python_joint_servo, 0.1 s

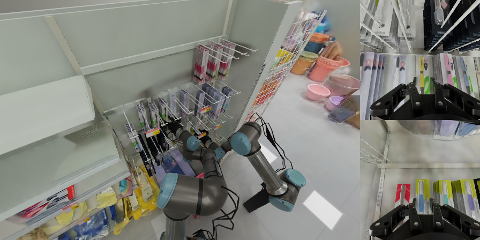R joints 106 -36 110 -243 -106 3, 679 -95 674, 99 -1 -17, 1 100 0, 44. L joints 50 -69 109 -206 -45 -10, 711 172 943, 98 10 -17, -10 99 0, 45. Camera 70 433 1690, 58 -34 -74, -50 -86 0
right.servo_j([1.853, -0.632, 1.919, -4.248, -1.853, 0.052])
right.gripper.move(0.044)
left.servo_j([0.874, -1.209, 1.904, -3.589, -0.786, -0.177])
left.gripper.move(0.045)

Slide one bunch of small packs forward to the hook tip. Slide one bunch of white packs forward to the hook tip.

right.servo_j([1.855, -0.639, 1.928, -4.250, -1.856, 0.053])
right.gripper.move(0.020)
left.servo_j([0.870, -1.218, 1.913, -3.587, -0.782, -0.180])
left.gripper.move(0.020)
